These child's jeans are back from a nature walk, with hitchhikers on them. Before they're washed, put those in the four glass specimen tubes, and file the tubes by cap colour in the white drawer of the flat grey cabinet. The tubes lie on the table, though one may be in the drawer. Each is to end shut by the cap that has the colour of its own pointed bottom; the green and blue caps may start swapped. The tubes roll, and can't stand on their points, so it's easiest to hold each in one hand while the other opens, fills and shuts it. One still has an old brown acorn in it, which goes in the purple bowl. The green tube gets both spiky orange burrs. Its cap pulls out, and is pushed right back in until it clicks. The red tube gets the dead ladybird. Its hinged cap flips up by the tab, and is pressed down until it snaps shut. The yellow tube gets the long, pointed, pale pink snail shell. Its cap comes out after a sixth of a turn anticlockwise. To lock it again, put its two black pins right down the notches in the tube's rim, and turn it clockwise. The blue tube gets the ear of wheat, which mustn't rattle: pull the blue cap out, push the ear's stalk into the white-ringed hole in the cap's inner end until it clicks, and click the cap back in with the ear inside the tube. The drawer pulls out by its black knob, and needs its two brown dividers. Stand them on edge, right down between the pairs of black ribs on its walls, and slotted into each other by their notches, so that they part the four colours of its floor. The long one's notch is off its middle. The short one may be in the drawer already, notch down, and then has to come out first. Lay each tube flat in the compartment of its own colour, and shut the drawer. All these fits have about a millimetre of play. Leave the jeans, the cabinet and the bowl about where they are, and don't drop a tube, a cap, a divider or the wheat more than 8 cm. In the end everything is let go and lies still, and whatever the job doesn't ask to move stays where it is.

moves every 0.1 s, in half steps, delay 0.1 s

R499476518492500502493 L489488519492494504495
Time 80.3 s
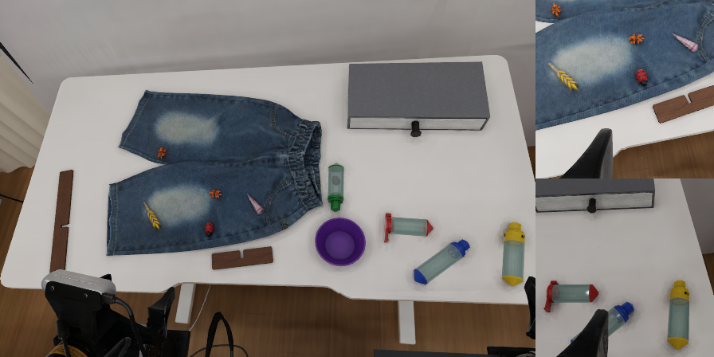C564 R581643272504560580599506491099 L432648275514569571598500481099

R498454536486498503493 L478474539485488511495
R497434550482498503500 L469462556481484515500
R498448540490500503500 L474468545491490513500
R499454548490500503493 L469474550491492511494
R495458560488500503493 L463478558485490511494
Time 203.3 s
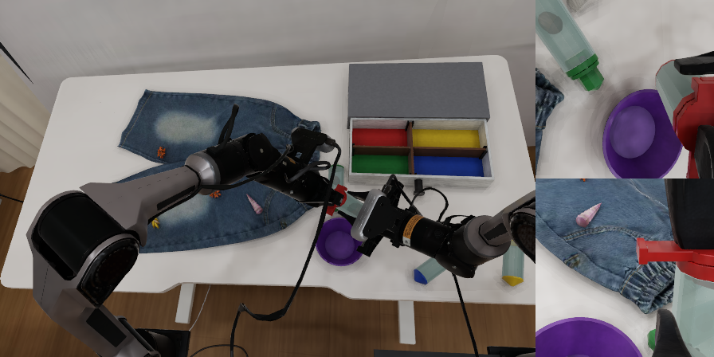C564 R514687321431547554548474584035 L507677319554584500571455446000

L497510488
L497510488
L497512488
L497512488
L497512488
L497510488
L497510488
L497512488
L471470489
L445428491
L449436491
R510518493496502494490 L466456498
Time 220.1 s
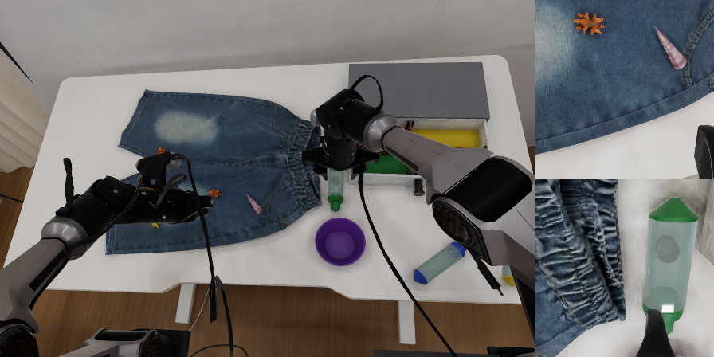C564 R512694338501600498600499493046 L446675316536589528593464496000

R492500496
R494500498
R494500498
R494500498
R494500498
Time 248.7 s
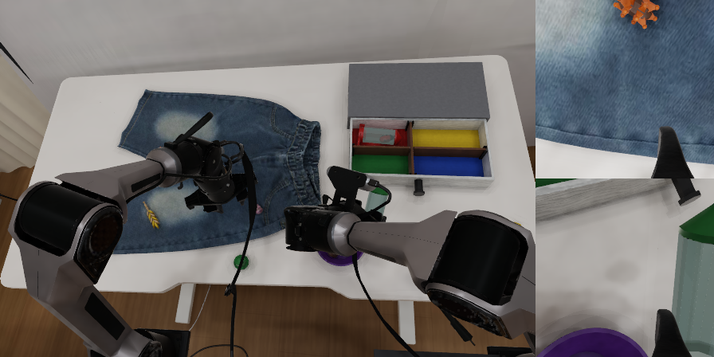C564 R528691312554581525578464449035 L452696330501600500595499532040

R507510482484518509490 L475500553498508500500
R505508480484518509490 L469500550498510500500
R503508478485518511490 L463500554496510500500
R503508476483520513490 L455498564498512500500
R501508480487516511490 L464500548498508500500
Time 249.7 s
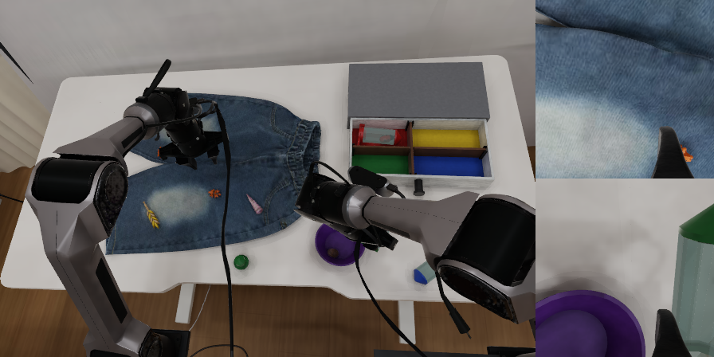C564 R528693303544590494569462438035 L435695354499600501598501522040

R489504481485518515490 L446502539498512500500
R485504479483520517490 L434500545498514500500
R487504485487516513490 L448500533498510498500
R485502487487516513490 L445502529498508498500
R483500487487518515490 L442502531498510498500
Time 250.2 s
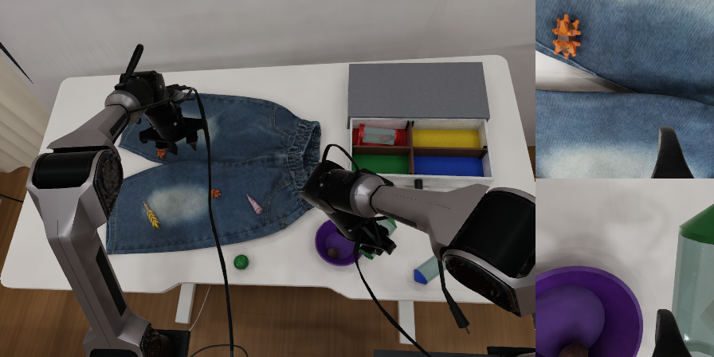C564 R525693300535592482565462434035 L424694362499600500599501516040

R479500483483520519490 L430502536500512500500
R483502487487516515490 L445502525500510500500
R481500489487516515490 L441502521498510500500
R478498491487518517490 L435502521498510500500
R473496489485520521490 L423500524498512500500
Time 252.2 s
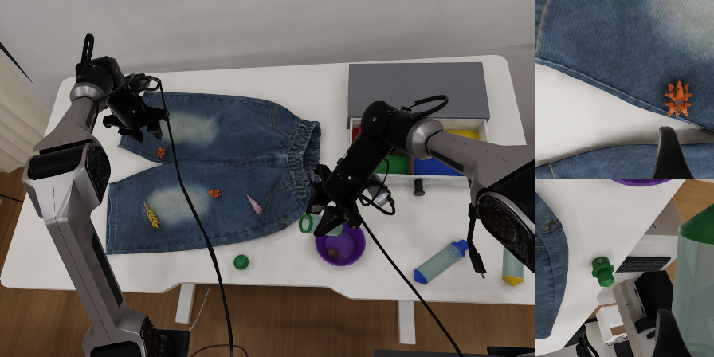C564 R497678309440567456533470411035 L404694370499600500600501506040

R472472586496542534490
R477472591496544534490
R487474597496544532490
R493476598498544530490
R498486574499534520490
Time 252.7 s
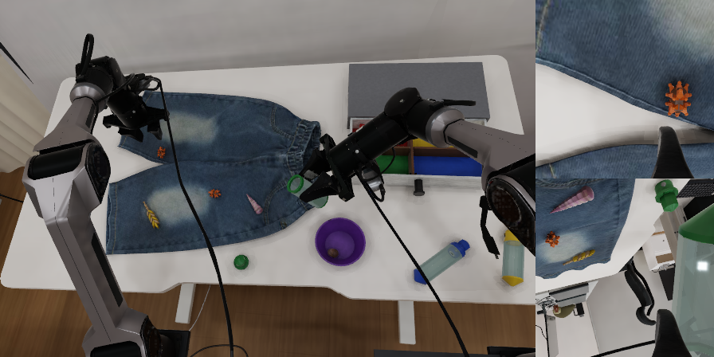C564 R493671326415547475513474404035 L404694370499600500600501506040

R504490574499532518490
R508494572497532518490
R510496574497532518490
R512500567499530514490
R513504557499526510490
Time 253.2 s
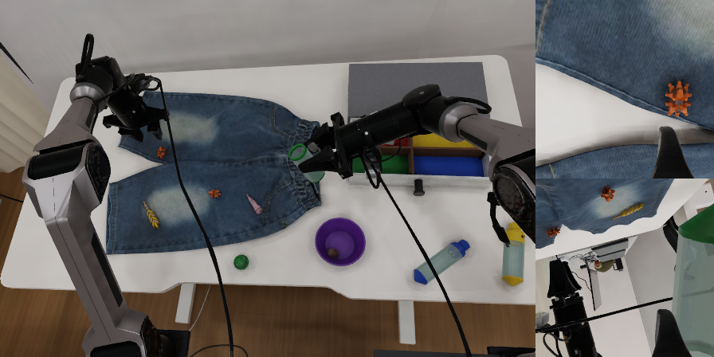C564 R494668338408537491499474403035 L404694370499600500600501506040

R513506549498522506490
R512510541496520506490
R510510536496518504490
R510512534496516504490
R510512532496514502490
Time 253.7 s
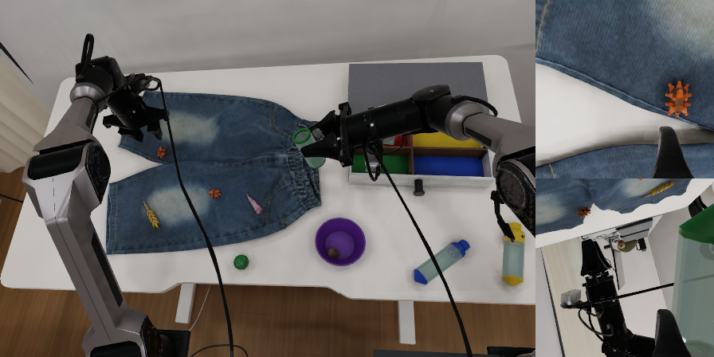C564 R496667344406533499492474404035 L404694370499600500600501506040

R510514530496514502490
R510512530498514502490
R507510526498512502490
R505512520498510502490
R505512516496508500490
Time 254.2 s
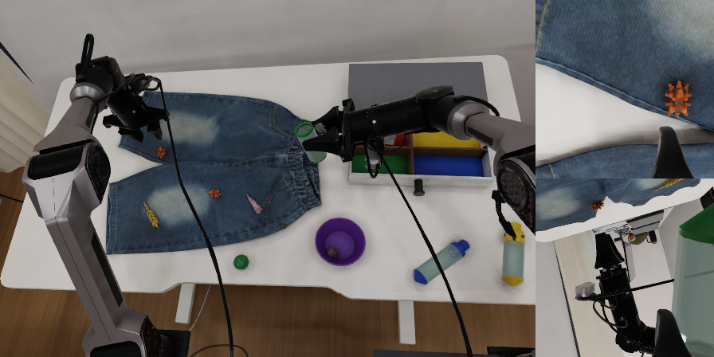C564 R496667346405532502489474404035 L404694370499600500600501506040

R505514514496506500490
R505514512496506500490
R505512512498506500490
R505508510
R502506506
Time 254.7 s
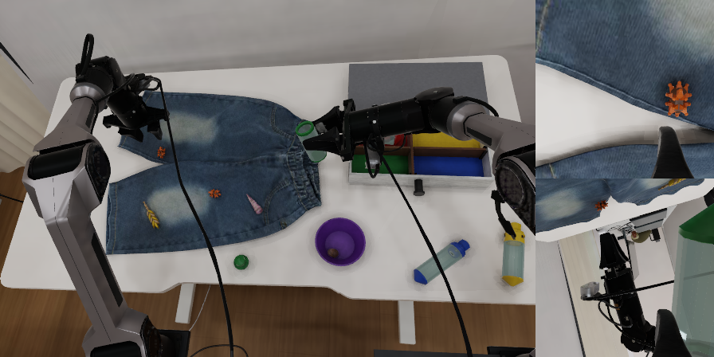C564 R497668347405531504487473405035 L404694370499600500600501506040

R502504502
hold
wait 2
L500528502
L500552502
L498564502
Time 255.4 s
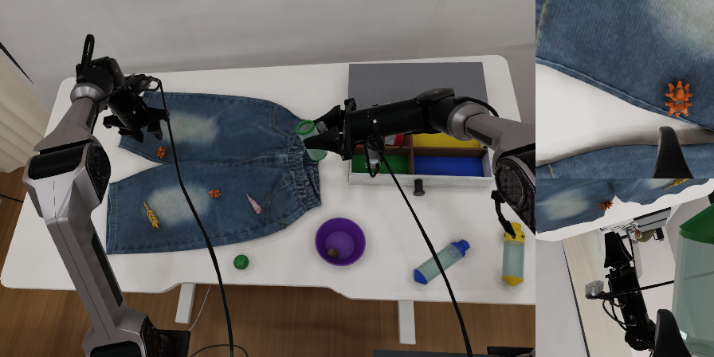C564 R497669348405532505486473405035 L404698370499600499600501506040

L498560502
L498548504
L498540506
L498534506
L498530504
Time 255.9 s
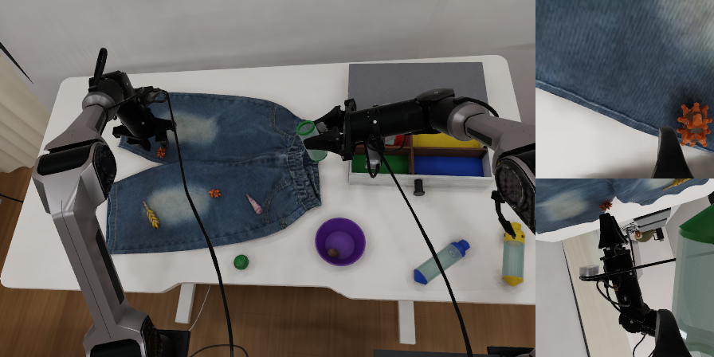C564 R497669348405532505486473405035 L404707370499600498600501506040

L498526502
L498524502
L498524502
L498524502
L498520502
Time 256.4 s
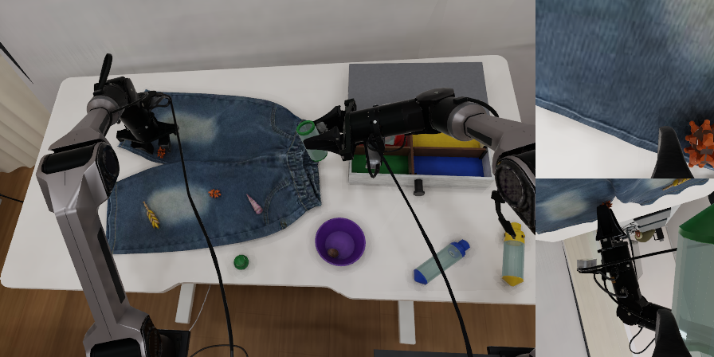C564 R497669348405532505486473405035 L404710370499600499600501506040

L498514502
L498510500
L498506502
L498506502
L498506502
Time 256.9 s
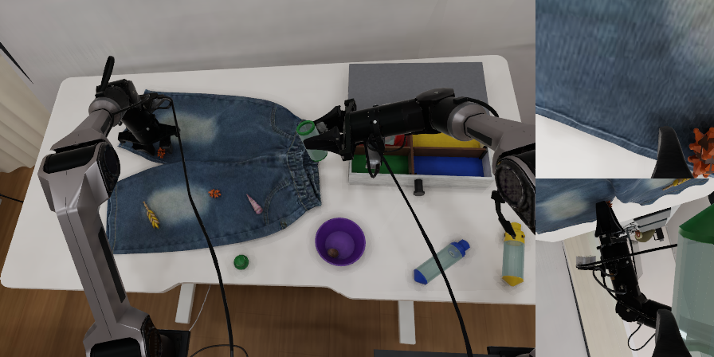C564 R497669348405532505486473405035 L404711370499600499600501506040

L498506500
L500504500
hold
hold
hold
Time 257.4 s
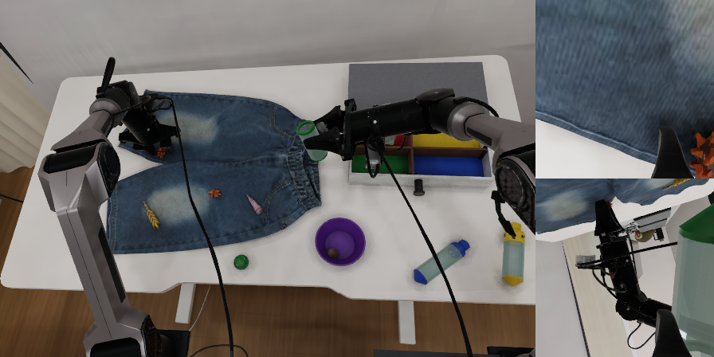C564 R497669348405532505486473405035 L404712370499600499600501506039

hold
L498500500502498500495
L500500500502498500495
L500500500500498500492
L498500498500500500492
L498500498500500500492
L498500498500500500492
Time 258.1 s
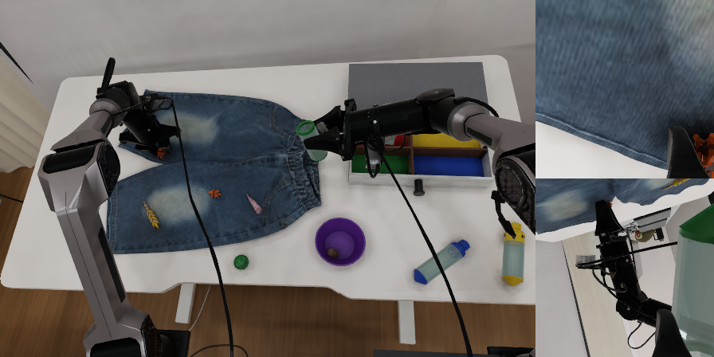C564 R497669348405532505486473405035 L404712370499600500600501506026

L498498500500500500492
L498498500500500500492
L498498500500500500492
L498498500500500500492
L500498500500500500495
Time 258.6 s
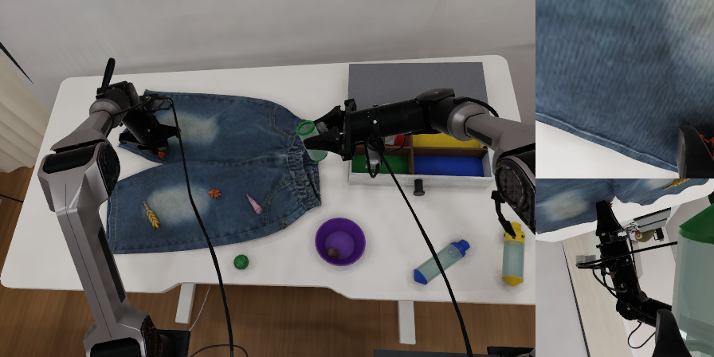C564 R497669348405532505486473405035 L404712370499600500600501506019

L500500500500500500495
L500498500500500500506
hold
hold
hold
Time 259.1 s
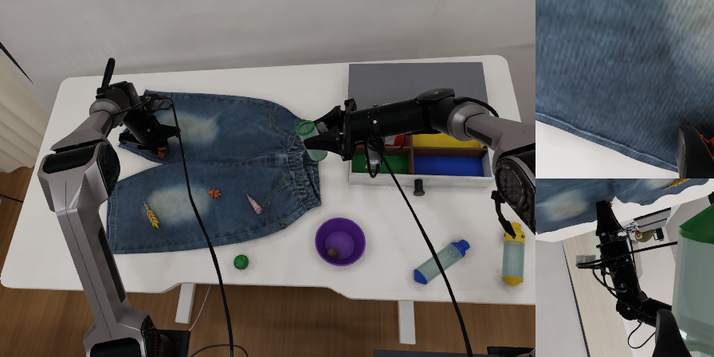C564 R497669348405532505486473405035 L404712370499600500600501506019

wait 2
R500502500 L502470500
R502506500498500500490 L506440502
R502508498 L506416502502500500500
R502506498 L533426516512502501500
R502506498 L560446531522502501500
L582466538528502499500
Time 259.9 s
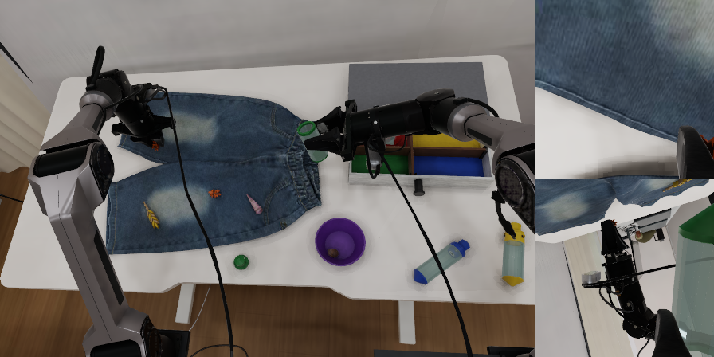C564 R497669347405532505486473405035 L406700372499600505600501506019

L566484531520502499500
L566482529522502497500
L570476528526500495500
L582472534530500494500
L566476531524500495500
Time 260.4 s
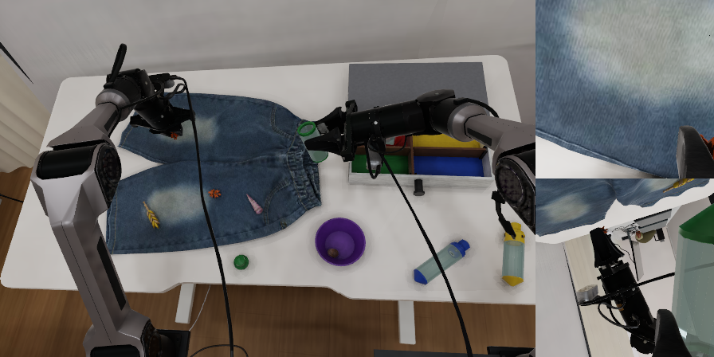C564 R497670348405532505486473405035 L420697376500598519600499504019

L567474527524500495500
L571470522526500493500
L585464522530500490500
L567470521524500493500
L569468516526500491500
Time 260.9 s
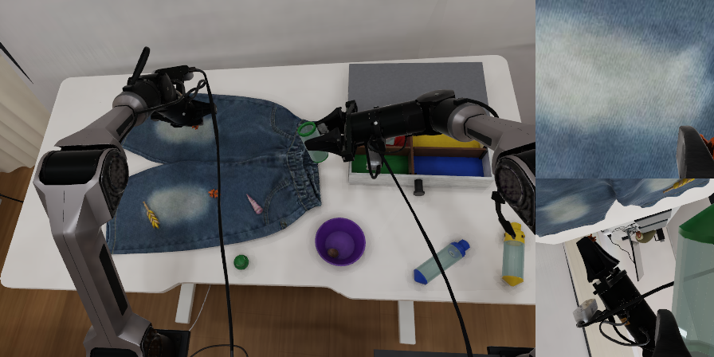C564 R497670348405532505486472405035 L434693379504594534600495502019

L573464512525500489500
L585458512529502486500
L567466511523502489500
L566464507523500489500
L570460502525500487500
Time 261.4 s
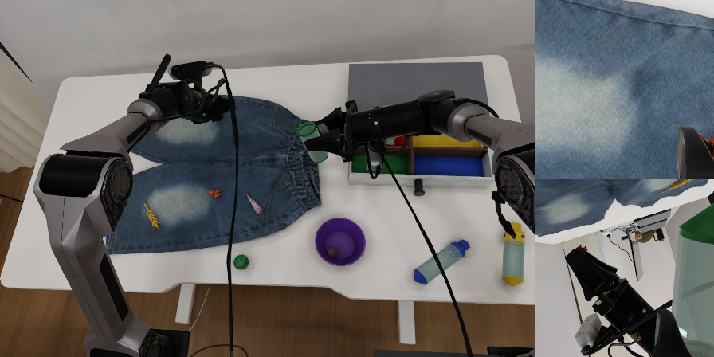C564 R497670347405532505486472405035 L446688380510588547599489499019

L584452500529502484500
L564460503523502487500
L564458499523504487500
L568454492525508489500
L577448488529510488500
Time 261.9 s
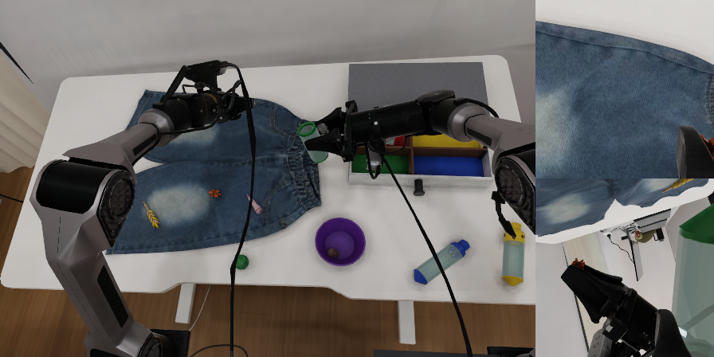C564 R497670347405532505486472405035 L460680378519578560598481494019

L560458493524510491500
L558454489524510491500
L561450483526512491500
L573444474530516490500
L557454483526514491500
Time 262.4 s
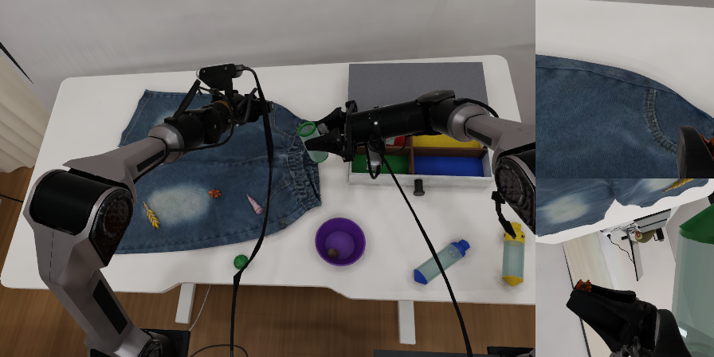C564 R497670347405532505486472405035 L472673373527567569596477484019

L555452479523514489500
L559448471525514487500
L570440462527514485500
L553452475521510487500
L549450471521508483500
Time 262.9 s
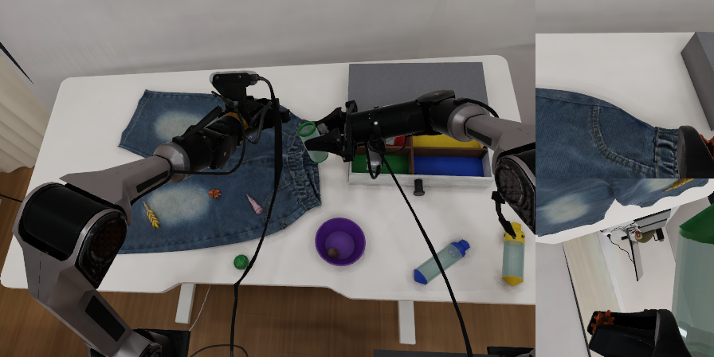C564 R497670347405532505486472405035 L482665367538555574593473473019

L546448466521506481500
L550446459521506479500
L542450468517504479500
L535462472515504481500
L531474474511504483500
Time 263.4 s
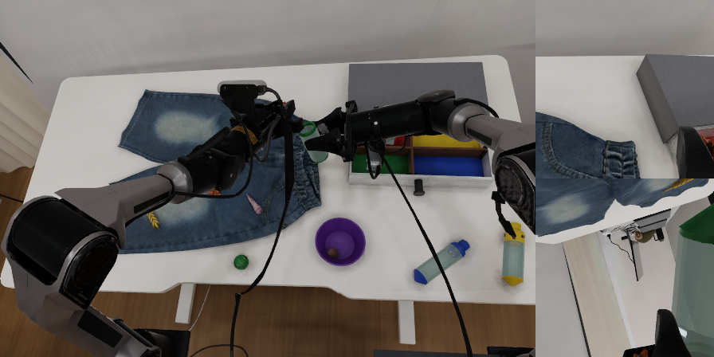C564 R497670347405532505486472405035 L489659361545544578589467467019

L529480474509504485500
L525484479509502487500
L521484483507502490500
L519484485507502490500
L517484485507502490500
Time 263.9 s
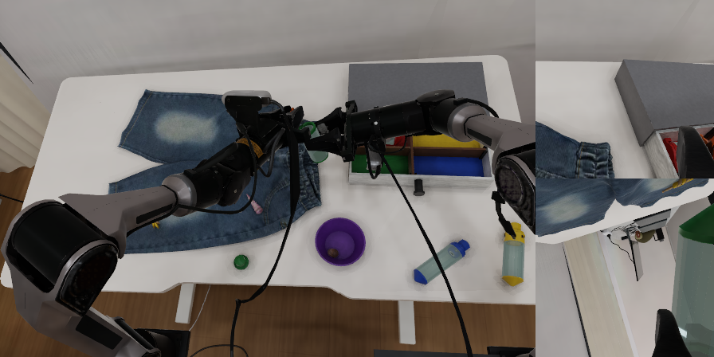C564 R497670347405532505486472405035 L492658356549539578586464465019

L519482485507502490500
L517484487507502490500
L514484491506500492500
L510486495504500494500
L508486500504500496500
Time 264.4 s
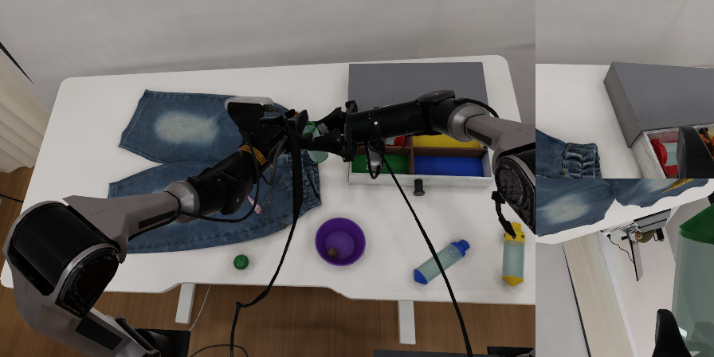C564 R497670347405532505486472405035 L494657354550536579585461463019

L508488500504500496500
L508488500
L508488500
L506488500
L504492500
